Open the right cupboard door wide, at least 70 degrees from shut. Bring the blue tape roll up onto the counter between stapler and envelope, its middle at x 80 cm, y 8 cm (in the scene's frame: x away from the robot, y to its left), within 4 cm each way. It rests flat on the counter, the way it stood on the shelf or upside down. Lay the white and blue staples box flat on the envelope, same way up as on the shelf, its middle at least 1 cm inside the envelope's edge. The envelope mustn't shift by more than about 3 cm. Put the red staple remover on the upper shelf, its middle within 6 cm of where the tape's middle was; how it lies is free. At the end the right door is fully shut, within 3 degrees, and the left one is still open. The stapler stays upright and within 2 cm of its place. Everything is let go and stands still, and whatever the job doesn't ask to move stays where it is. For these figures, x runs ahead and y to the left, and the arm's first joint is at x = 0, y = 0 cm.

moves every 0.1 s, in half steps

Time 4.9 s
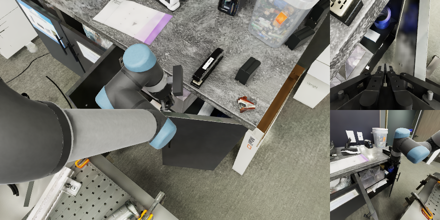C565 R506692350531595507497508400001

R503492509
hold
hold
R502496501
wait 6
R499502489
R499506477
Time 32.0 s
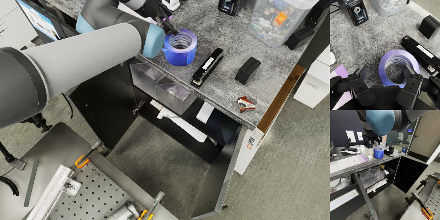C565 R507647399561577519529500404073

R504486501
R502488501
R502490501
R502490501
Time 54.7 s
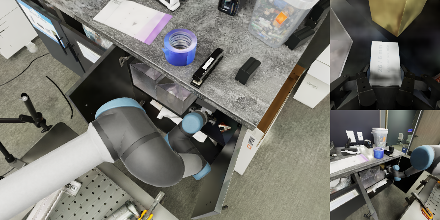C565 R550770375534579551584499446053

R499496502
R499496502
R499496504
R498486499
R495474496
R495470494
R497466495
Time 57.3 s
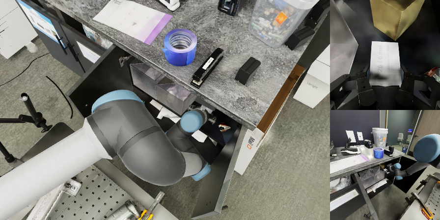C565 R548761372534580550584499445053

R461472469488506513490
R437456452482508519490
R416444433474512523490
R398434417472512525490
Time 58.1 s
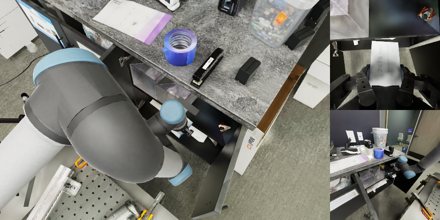C565 R514740343514597518576502435053

R402454418479506513490
R435472447487504509490
R467488477494502505490
R489498497
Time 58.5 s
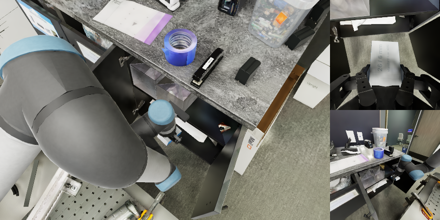C565 R503734334509599511574501433053

R496502501
R496502501
R496502501
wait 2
R494482513501500498490
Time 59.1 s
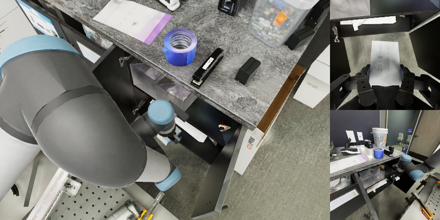C565 R503734334509599511574501433053

R479430548502496494490
R451358592507494490490
R418294624512490487490
R383256630515488486490
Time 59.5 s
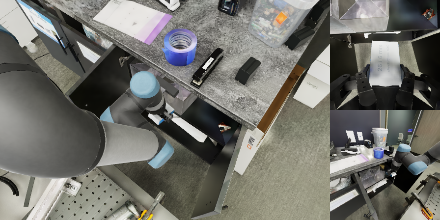C565 R492707351514598516577499436053

R417336581509492490490
R402338566511492493490
R389334556512492493490
R363304559515490492490
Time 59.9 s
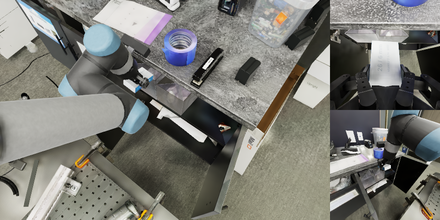C565 R472674365519595525581500441053

R407376530510494495490
R457444512
R489488501
hold
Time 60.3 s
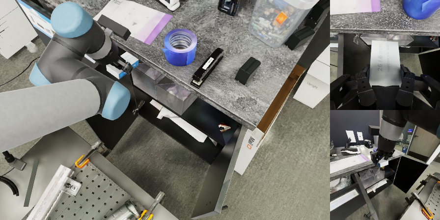C565 R464663367519594528582500442053

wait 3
R505498516502500499490
R518496558506498495490
R530496616511494491490
R537500666517492486490
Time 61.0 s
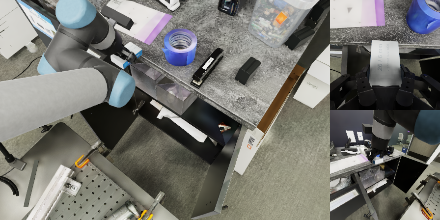C565 R468662381523592533583500444053

R534506697521492486490
R525514706523492486490
R513520698523490486490
R501526674521490487490
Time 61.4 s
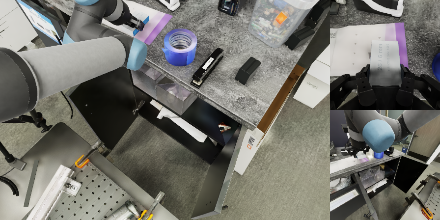C565 R472663417529583547586500449053

R494526636516494490490
R491522585510496495490
R495514536
R498510508
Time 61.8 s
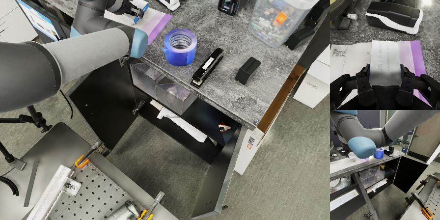C565 R471665431530579553587500451053

R499508502
R499508502
R499508502
R500508500
R500506500
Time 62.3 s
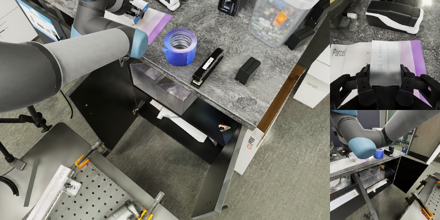C565 R471665431530579553587500451053

hold
hold
R501512502
R503524505
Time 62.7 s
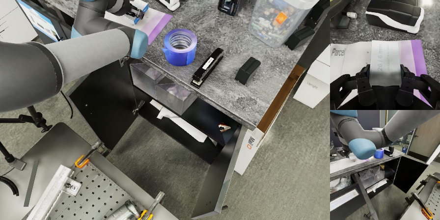C565 R471667432530579553587500451053

R503526505
R503526505
R503528505
R501522502
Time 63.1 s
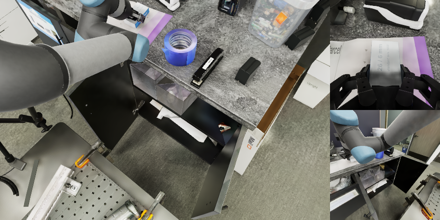C565 R471672433530579553587500451053

R501514502
R500510500
R500508500500500500520
R500504500500500500520
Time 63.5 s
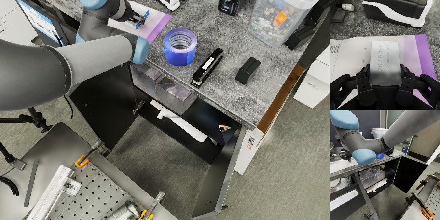C565 R471674433530579553587500451055

R500500500500500500520
R500500500500500500516
hold
hold
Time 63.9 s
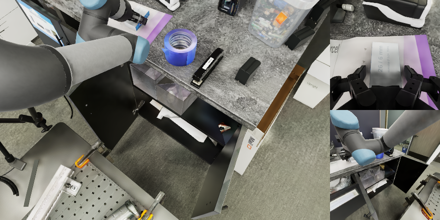C565 R471674433530579553587500451073

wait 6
R499490496
R498478493
R496470493
R495466494500500500496
R496464493
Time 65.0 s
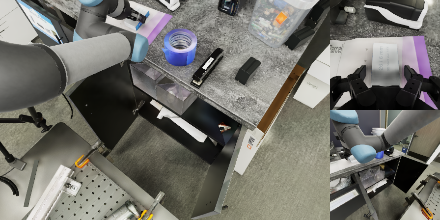C565 R471670431530580553587500451071

R496464493
R494464492501500498481
R492464491501500498481
R493466489500500500481
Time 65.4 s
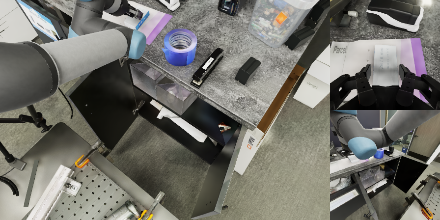C565 R469665430530580553587499451053

R493466489502500501474
R493464489502500501478
R493464489502502499478
R493464489500500500462
